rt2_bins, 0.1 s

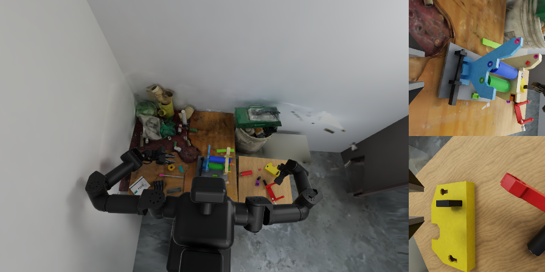R 399 -582 56, 28 -17 -94, 54 84 1, 30. L 339 251 221, 15 -76 -63, -98 -20 0, 30. Camera -85 14 1424, 47 2 -88, 9 -100 2

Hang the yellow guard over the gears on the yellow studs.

0 128 128 128 128 128 128 183 128 128 128 128 128 128 182
